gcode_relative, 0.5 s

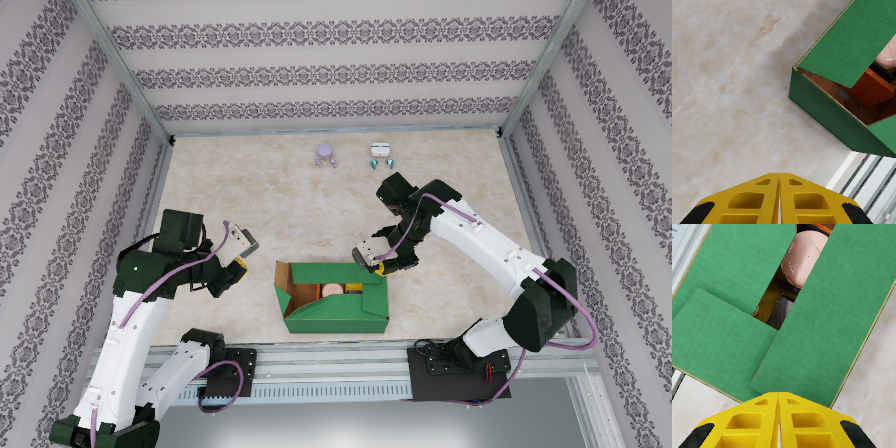R 168 -91 185, -23 41 -88, 89 46 -1, 0. L 157 209 230, 34 -44 -83, -79 -62 0, 0. Camera -151 2 956, 49 0 -87, -2 -100 -1

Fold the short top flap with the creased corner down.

T1 G91 G1 X-23.3 Y-57.7 Z23.1 A0.5 B-1.4 C-25.6 S20.0
T2 G91 G1 X-0.8 Y-16.4 Z-37.4 A11.2 B-4.5 C-25.2 S0.0
